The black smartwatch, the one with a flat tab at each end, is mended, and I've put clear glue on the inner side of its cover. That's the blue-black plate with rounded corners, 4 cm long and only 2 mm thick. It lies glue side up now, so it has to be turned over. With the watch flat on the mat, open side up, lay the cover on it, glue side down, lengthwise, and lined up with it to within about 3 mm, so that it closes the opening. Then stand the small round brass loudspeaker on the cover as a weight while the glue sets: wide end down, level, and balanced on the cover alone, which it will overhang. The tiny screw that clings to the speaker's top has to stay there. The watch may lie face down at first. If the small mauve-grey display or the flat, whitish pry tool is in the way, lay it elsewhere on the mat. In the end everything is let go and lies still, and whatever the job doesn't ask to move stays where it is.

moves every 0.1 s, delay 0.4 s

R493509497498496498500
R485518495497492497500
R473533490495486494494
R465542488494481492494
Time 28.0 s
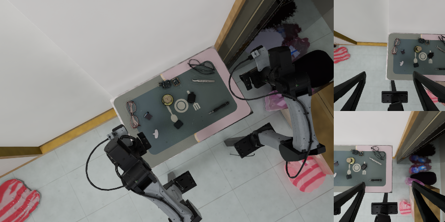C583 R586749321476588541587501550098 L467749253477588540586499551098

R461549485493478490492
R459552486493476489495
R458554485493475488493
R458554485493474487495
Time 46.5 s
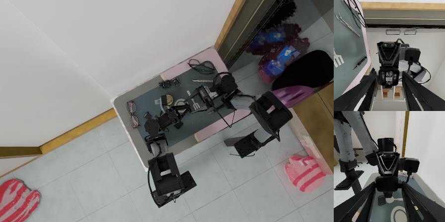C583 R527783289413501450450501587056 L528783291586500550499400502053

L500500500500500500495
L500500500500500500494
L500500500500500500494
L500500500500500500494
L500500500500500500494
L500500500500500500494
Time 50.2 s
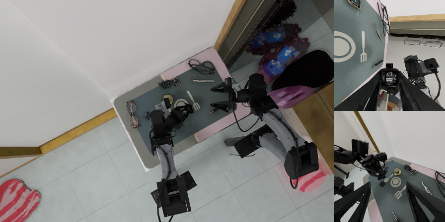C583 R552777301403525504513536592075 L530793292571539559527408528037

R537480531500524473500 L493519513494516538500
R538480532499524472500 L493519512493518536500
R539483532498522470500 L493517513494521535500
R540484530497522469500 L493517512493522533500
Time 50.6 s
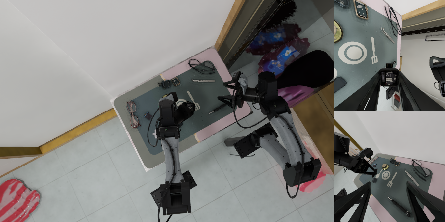C583 R562772306416548525545535582075 L531794294555567549561427531037

R538485528497519470500 L493516511491524531500
R535486526497517472500 L493516510490525530500
R526489520498512479500 L493518512490526528500
R518491516499509485500 L494521513489527527500
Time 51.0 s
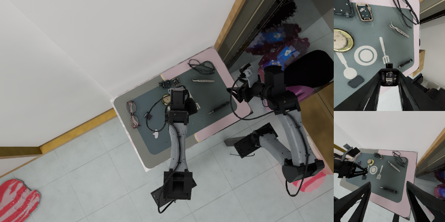C583 R574767313442572537571523566075 L532798295536588530587457523037

R509493510500505491500 L495529516491523522500
R503494507501502495500 L495536519493519517500
R500496504 L494533515495512511500
R498496503 L495527511497506507500
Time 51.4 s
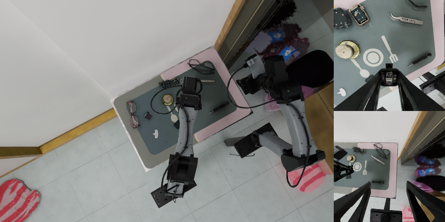C583 R584764319469587540585506553075 L533801298514598510599485502037

R497496502 L496517506499503504500
R496496502 L498510503
R496496502 L499509503
R496496502 L499509503
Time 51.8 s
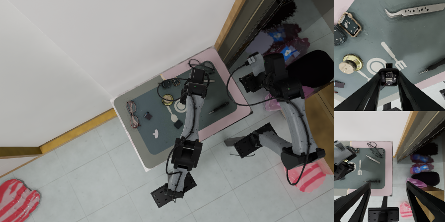C583 R587763320476588541587501550075 L532810302500600502599501485037

R496496502 L500509503
R496496502 L500509503
R496497502 L500509503
R498498501 L500509503
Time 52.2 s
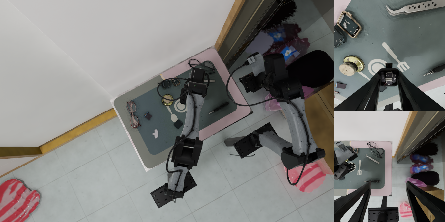C583 R587763320476588541587500550075 L532811303497600501599503484037

L500508503
L500507501
L500504501
L500503501
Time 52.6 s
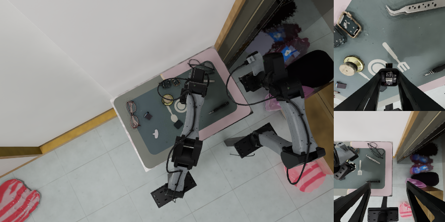C583 R586762321476588541586500550075 L532812303497600502599503484037

L500503501
L500503501
L500503501
L500503501
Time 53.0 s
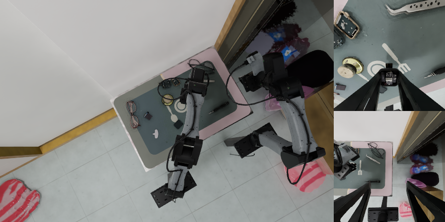C583 R586762321476588541586500550075 L532813303497600501599503484037

L500503501
L500502500
hold
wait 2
L503507504500501499500
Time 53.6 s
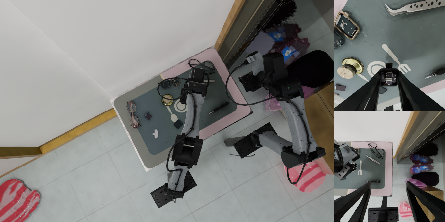C583 R586762321476588541586500550075 L532813303497600501599503483037

L506512506
L507516506500501498500
L507514504
L505511503
L504509501
L504508502
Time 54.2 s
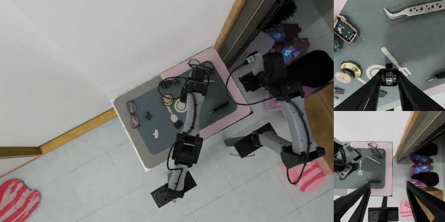C583 R586762321476588541586500550075 L532816305497600502598503483037

L505507503
L504505503
L504505502
L503505502
